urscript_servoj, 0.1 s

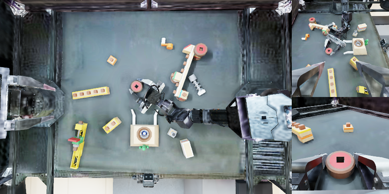R joints 7 37 26 53 -58 -21, 74 54 19, 58 77 -25, 80 -60 -1, 49. L joints -1 -61 40 1 58 -1, 0 252 307, -1 -78 -62, -100 2 0, 60. Camera -1 1 700, 4 2 -100, 1 -100 -2
servoj([0.1141, 0.6507, 0.4473, 0.9212, -1.0151, -0.3627]) # right
rq_move(48) # right
servoj([-0.0153, -1.0567, 0.7052, 0.0122, 1.0160, -0.0134]) # left
rq_move(2) # left

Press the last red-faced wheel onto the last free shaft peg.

servoj([0.1141, 0.6191, 0.4559, 0.9328, -0.9997, -0.3829]) # right
rq_move(226) # right
rq_move(1) # left
